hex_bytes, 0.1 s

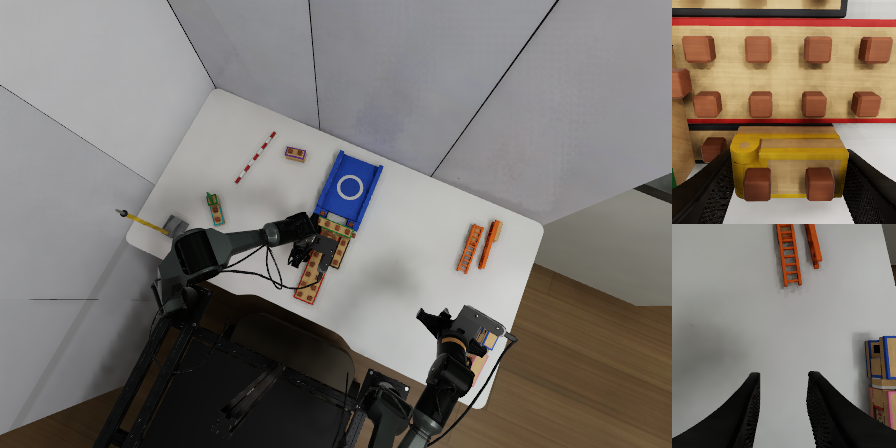R 274 916 -18, 28 85 45, 85 0 -52, 28. L -87 1106 189, -1 100 0, -37 -1 -93, 63. Camera 1151, 0 97 22, 100 0 0

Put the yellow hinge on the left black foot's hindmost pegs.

800800800800800800B7A8307D07AC833830802B8E
